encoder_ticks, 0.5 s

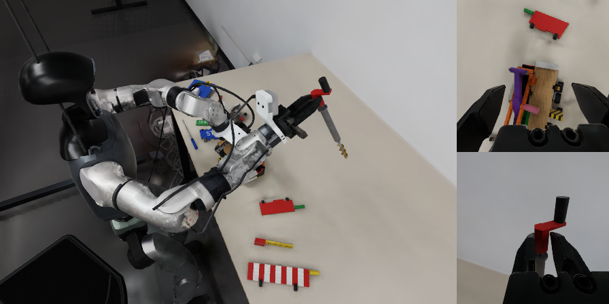R joints -85 -69 74 21 71 -16 -19, 462 -205 421, 89 11 45, -6 -94 34, 17. L joints -95 11 -64 29 -36 72 -33, 369 -71 151, 42 -29 -86, -90 -26 -35, 82. Camera 117 -545 792, 26 58 -77, 92 -40 0
1086,1260,2889,2284,2858,1861,1834,17,965,2177,1323,2374,1636,2865,1677,82

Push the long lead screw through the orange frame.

1173,1287,2821,2318,3064,1881,1802,0,965,2177,1323,2374,1636,2865,1677,82
